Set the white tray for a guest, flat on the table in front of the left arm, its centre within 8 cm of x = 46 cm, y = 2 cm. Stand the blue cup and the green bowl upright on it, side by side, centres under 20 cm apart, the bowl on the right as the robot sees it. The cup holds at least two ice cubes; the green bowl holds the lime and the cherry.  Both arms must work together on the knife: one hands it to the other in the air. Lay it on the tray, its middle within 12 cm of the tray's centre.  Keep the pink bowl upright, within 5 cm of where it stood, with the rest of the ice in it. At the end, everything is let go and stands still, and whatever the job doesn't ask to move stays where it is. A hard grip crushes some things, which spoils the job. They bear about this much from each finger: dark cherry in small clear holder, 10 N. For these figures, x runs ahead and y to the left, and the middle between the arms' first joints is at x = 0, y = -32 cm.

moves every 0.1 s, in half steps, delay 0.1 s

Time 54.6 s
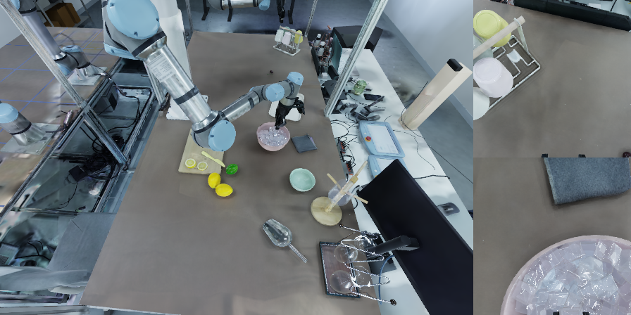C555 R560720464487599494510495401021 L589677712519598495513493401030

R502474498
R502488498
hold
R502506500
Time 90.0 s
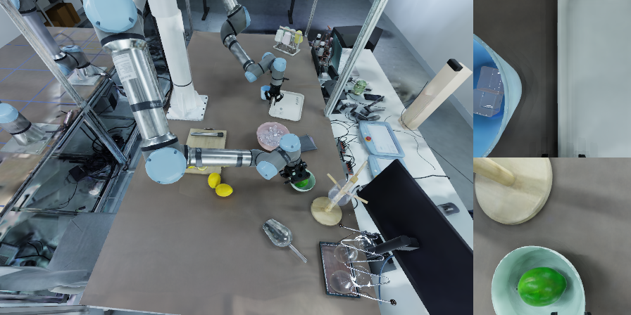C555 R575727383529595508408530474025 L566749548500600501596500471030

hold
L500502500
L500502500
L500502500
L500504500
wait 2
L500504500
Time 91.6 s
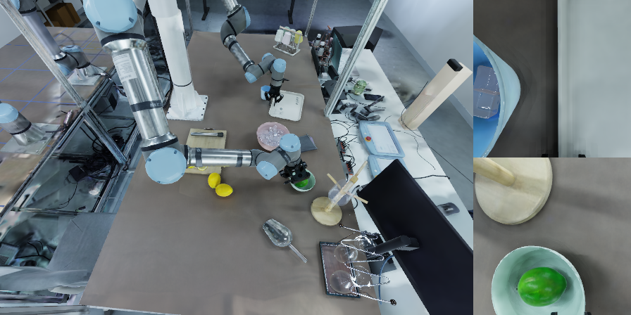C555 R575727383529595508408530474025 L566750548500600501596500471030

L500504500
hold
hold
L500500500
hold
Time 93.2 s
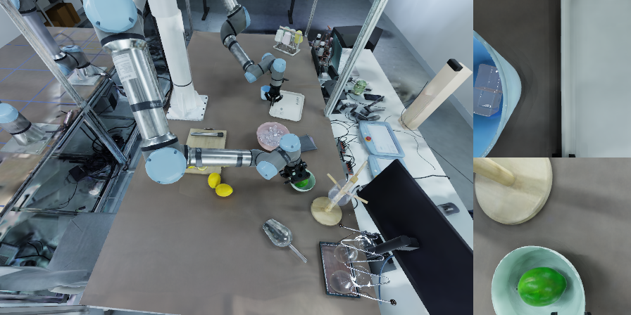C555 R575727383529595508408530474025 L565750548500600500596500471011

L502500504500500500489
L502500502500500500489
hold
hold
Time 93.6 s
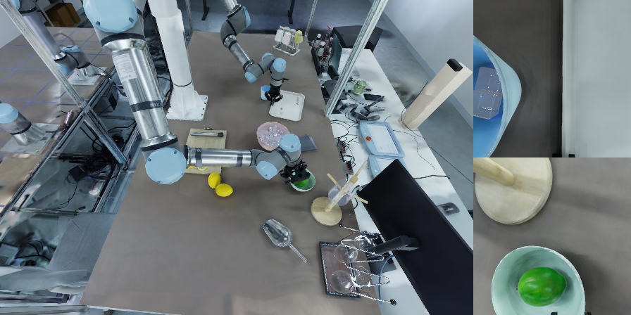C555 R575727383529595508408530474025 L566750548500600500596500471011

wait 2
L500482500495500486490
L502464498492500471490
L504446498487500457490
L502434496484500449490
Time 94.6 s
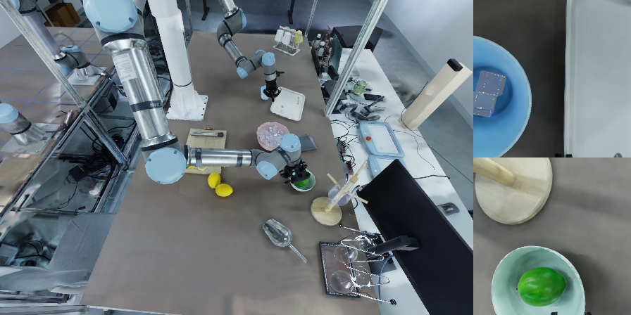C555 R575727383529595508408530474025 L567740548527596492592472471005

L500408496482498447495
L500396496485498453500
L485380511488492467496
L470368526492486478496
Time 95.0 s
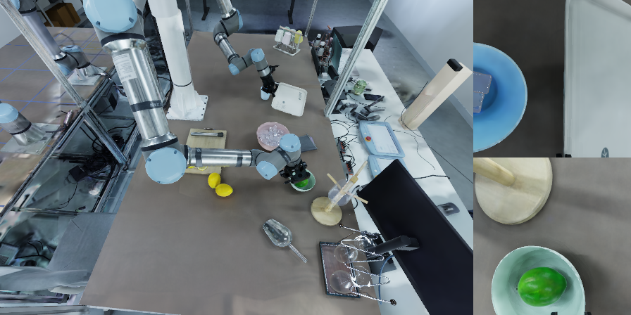C555 R575727383529595508408530474025 L567730548547587486583451474004

L446370552497476488496
L427374573498468494496
L412382589500460496496
L405386597500456498496
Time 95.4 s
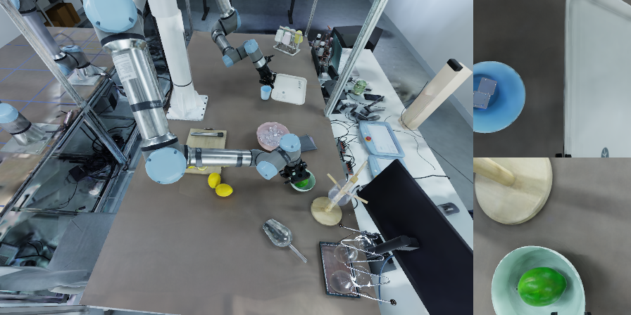C555 R575727383529595508408530474025 L562714553554583489582445483004

L425414576500466498496
L448442554500476498496
L468466530500486500496
L483484515500494500496
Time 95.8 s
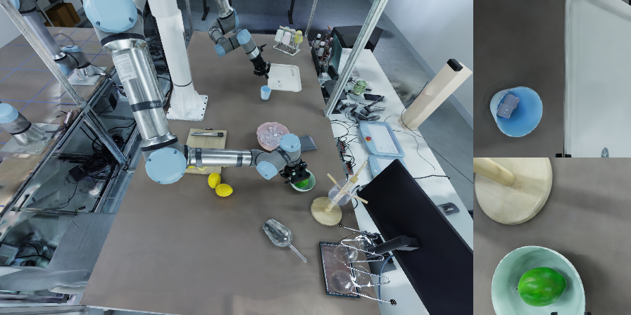C555 R575727383529595508408530474025 L553704563556583497583444495004

L490492507
L494496502
hold
hold
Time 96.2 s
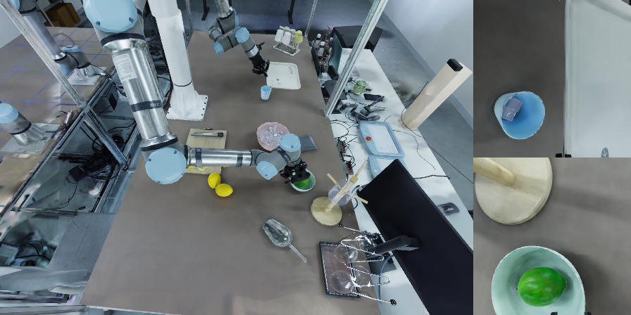C555 R575727383529595508408530474025 L551702565556583498583444496004

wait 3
L489512511500498500496
L451542546500494500496
L399578596500488502496
L344604650500482502496
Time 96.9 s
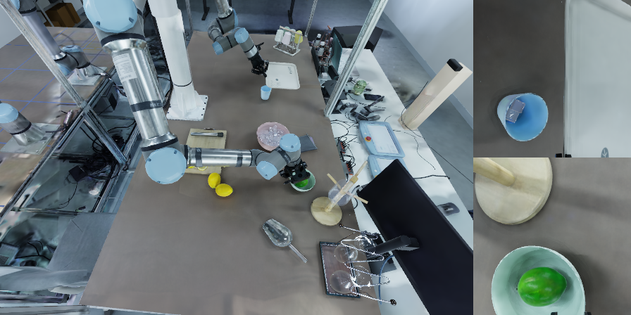C555 R575727383529595508408530474025 L549704566556583499583444497004

L363588632500484502496
L335586662500482502496
L323570681500480500496
L356548647500484500496
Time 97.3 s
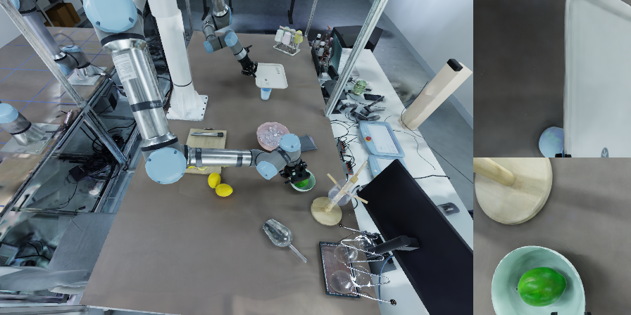C555 R575727383529595508408530474025 L532716583555584503584445503004

L355532655500484498496
L372514642500486498496
L394504620498490498496
L426498586498492498496
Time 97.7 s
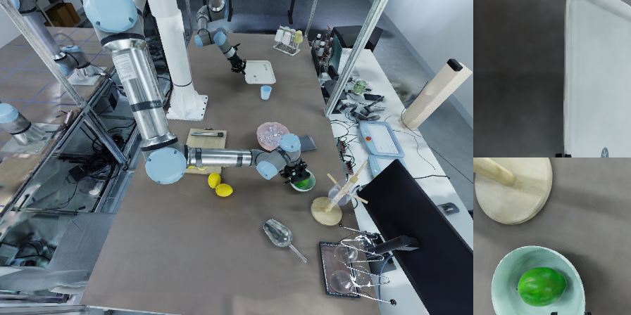C555 R575727383529595508408530474025 L514721602555583507583445509004

L456496551
L478496528
L489498513
L496498506
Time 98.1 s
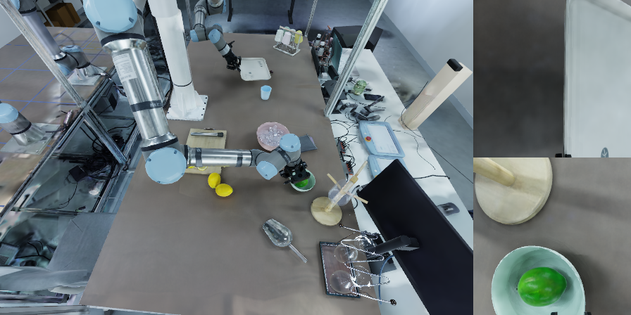C555 R575727383529595508408530474025 L507721610555583507582444511004

hold
hold
hold
hold
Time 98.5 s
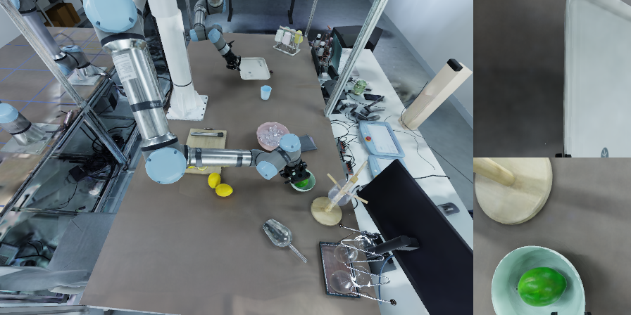C555 R575727383529595508408530474025 L506720611555583507582444511004

hold
L500512498
L500524498500502504496
L500536500
L500546500500500506496
L500550500500500506496
L500552500500500506496
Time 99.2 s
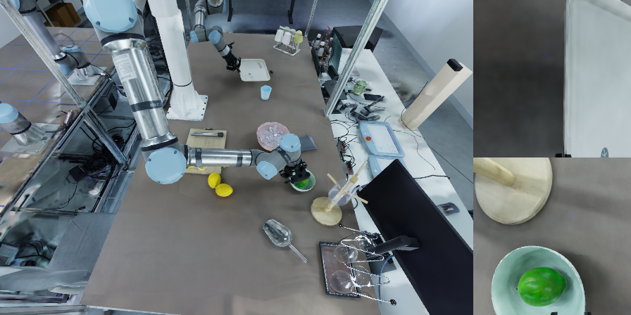C555 R575727383529595508408530474025 L506724610554584507583445511004

L500550500500500506496
L500550500500500506496
L500550500499500508496
L500550500499500508496
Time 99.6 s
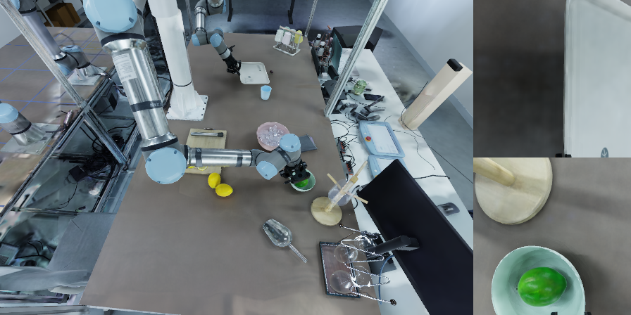C555 R575727383529595508408530474025 L506730610552585507584447511004

L500552500499500508496
L500552500501500508496
L500552500500500506496
L500548500500500506496
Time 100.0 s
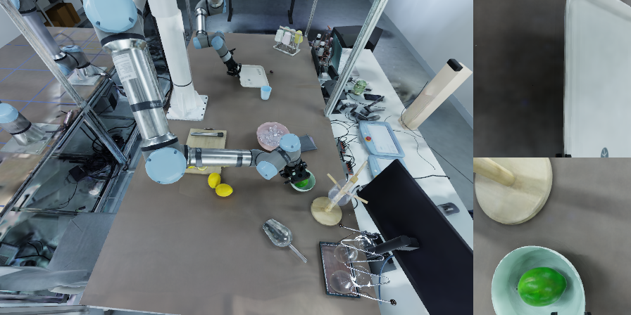C555 R575727383529595508408530474025 L506735610549587506586450512004

L500550500499500514496
L498550500497500520496
L498550500496500526496
L498550500495500536496
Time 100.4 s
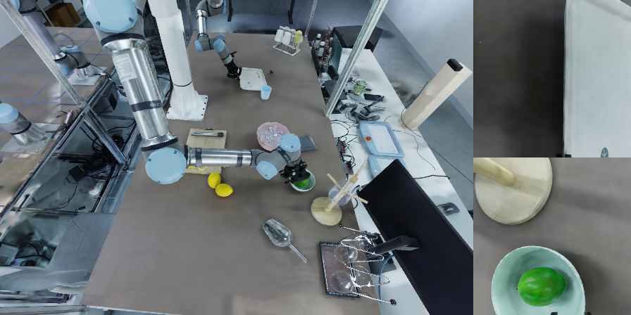C555 R575727383529595508408530474025 L506741610545589506588455512004

L496550500495500542496
L498540500495502536496
L498528500496502526517
L498516500497502516517
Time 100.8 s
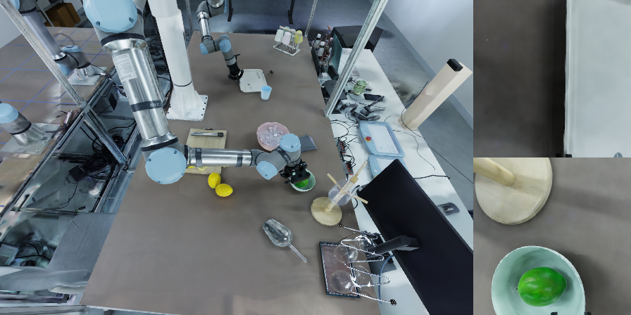C555 R575727383529595508408530474025 L506747610531595504594469513006

L500510500499500508517
L500506500500500504517
L500504500500500502510
hold
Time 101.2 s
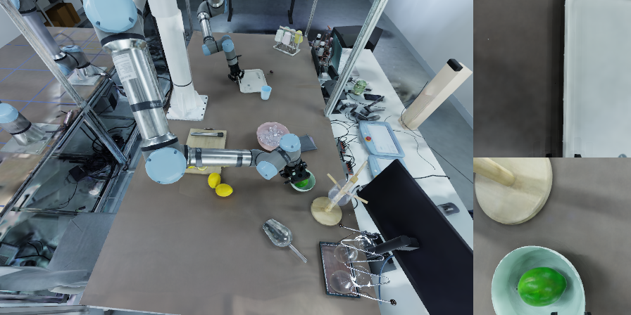C555 R575727383529595508408530474025 L505748610526596503596474513022

hold
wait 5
L492460499
L482420497
L499390482500504506500
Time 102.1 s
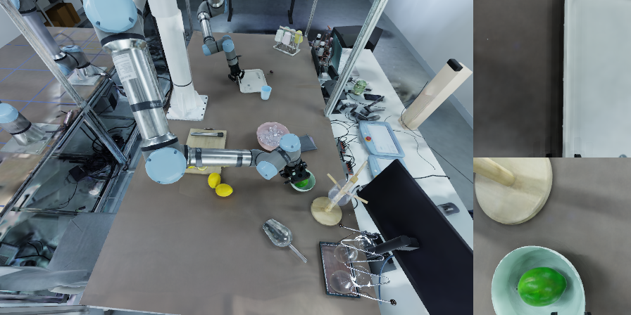C555 R575727383529595508408530474025 L505747610526596503596474512022

L520374468501508510500
L549376450501512516533
L571382433500516522533
L587388422500518524540
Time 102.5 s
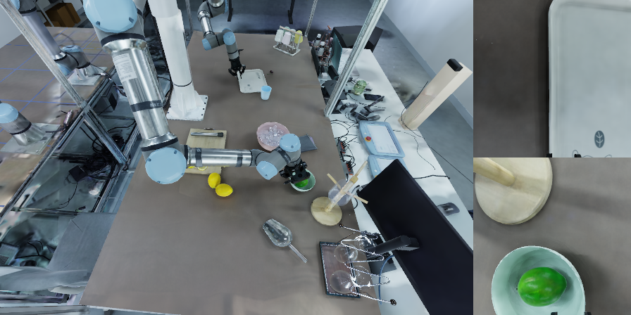C555 R575727383529595508408530474025 L507734607523597503597477510022

L594392415498520526540
L575418434499516520540
L553444456499512514540
L530466476499506508528
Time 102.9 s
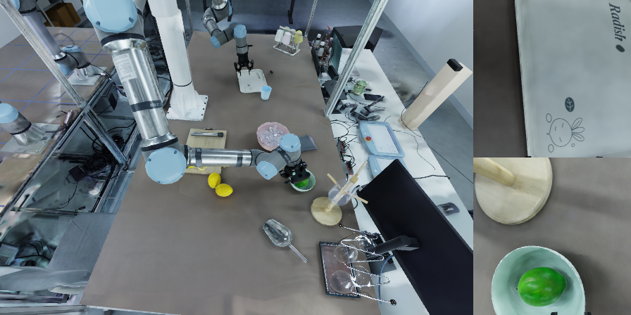C555 R575727383529595508408530474025 L517722598513599501599487502061

L515484489498504504526
L508492495500502502518
L504496498500500502505
hold
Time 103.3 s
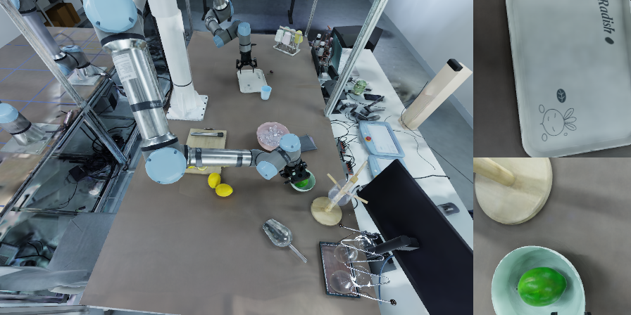C555 R575727383529595508408530474025 L520719596511599501599489500088

hold
hold
hold
hold
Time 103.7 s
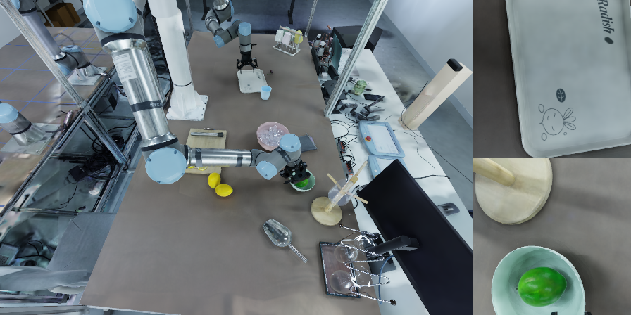C555 R575727383529595508408530474025 L520718595510599501599490500088

hold
L506508494
L526522476500502502500
L558540448500504504500
L592554417501508508500
L624562391501510510500
L647560371499510512500
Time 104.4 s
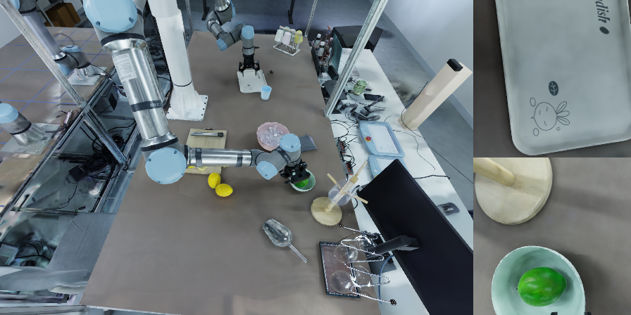C555 R575727383529595508408530474025 L526723590509600501600491499088

L657550364499512514500
L655534366499510514500
L638520382499510512500
L608508408499508510500
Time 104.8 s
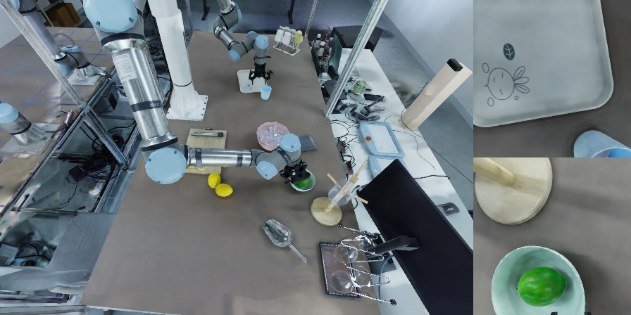C555 R575727383529595508408530474025 L543730575503600501600497495088

L572502439498506506500
L544498465
L523498480
L511496489
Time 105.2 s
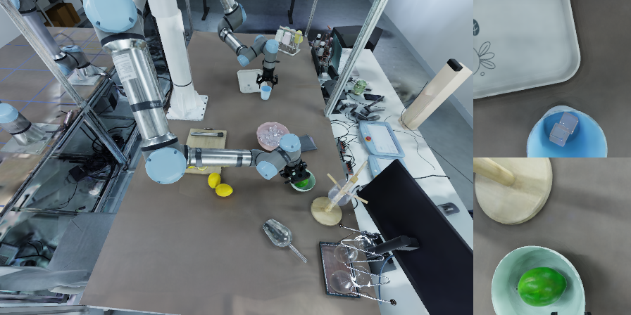C555 R575727383529595508408530474025 L554731566500600501600500493088

L506496494
L502496496
L500498500
hold
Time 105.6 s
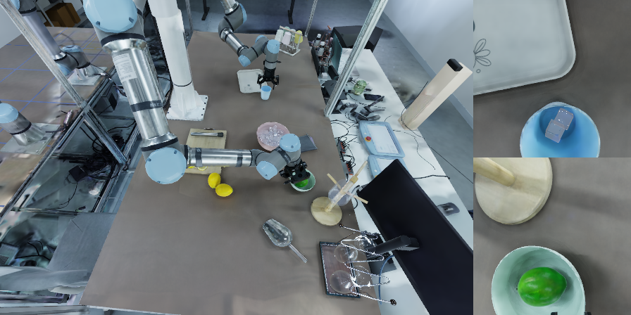C555 R575727383529595508408530474025 L555730565500600500600500492088

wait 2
L497510510
L495518516
L496528522
L496536524
L496542524
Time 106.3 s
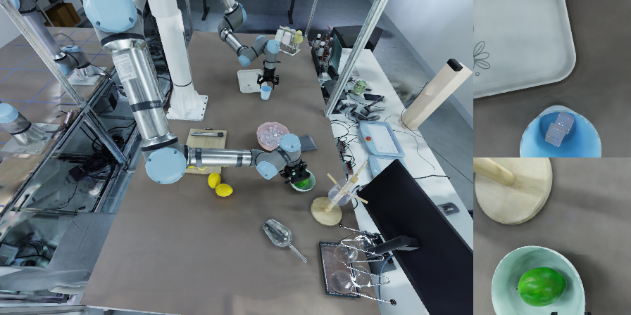C555 R575727383529595508408530474025 L555732567500600500600500492088

L498546526
L500540522
L499534516
L499524510
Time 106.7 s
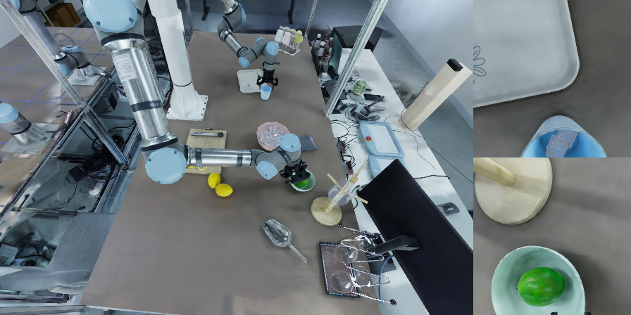C555 R575727383529595508408530474025 L555736570500600500600500492088

L498516506
L498512502500498500460
L498508502500498500460
L498506500500498500460
